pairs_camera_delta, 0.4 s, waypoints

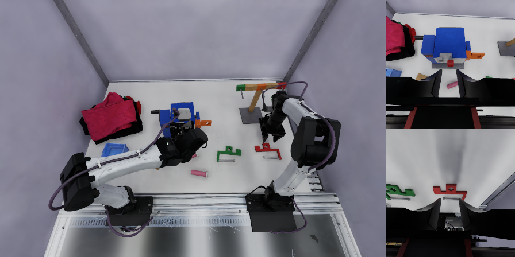R 376 54 887, 2 51 86, 100 -7 1, 47. L -43 13 765, -6 -56 82, 100 -8 2, 40. Camera 860, -2 -51 -86

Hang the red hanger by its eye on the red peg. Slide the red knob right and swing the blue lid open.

R: position x=+1 y=+3 z=+8 rotation rx=+0.9 ry=+0.2 rz=+0.4 grip=-1 | L: position x=+4 y=-5 z=+1 rotation rx=+0.4 ry=+1.4 rz=+0.7
